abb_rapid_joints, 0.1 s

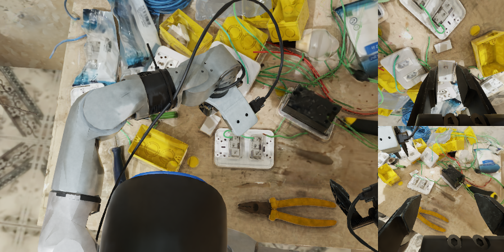R joints 27 -39 -71 -47 35 69 68, 166 -279 203, 75 32 -57, 38 -92 -2, 82. L joints -103 16 -93 26 -16 17 -77, 300 -39 116, 0 0 -100, -68 73 0, 24. Camera 17 -15 883, 30 2 -95, 7 -100 0
T_ROB_R: MoveAbsJ [27.0,-39.2,-71.2,-47.2,34.7,69.0,67.6], vmax, fine, tool0;
T_ROB_R: g_MoveTo 82.2;
T_ROB_L: MoveAbsJ [-103.4,15.7,-93.2,26.5,-15.5,17.2,-77.3], vmax, fine, tool0;
T_ROB_L: g_MoveTo 23.6;

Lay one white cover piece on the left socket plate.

T_ROB_L: MoveAbsJ [-103.0,16.7,-93.4,26.5,-15.7,17.4,-77.0], vmax, fine, tool0;
T_ROB_L: g_MoveTo 12.2;
